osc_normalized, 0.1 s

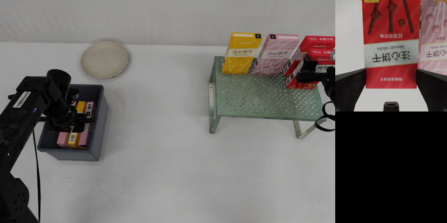R 511 -397 283, 97 -3 -24, 3 100 0, 74. L 368 309 77, 1 0 -100, 0 100 0, 27. Camera 62 -6 784, 48 3 -88, 4 -100 -1

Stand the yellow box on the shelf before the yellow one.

[0.000, 0.004, 0.002, 0.000, 0.000, 0.000, -0.51, 0.000, 0.000, 0.000, 0.000, 0.000, 0.000, 0.37]
